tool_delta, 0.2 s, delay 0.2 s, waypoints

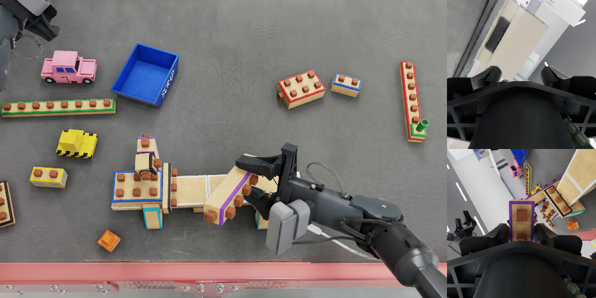R 56 642 286, -85 26 45, -2 85 -52, 31. L -290 441 530, -6 18 98, -56 -82 11, 57. Camera 840, 3 88 47, 100 -3 0

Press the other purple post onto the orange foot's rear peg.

R480489499504491502469 L484524492490492501499
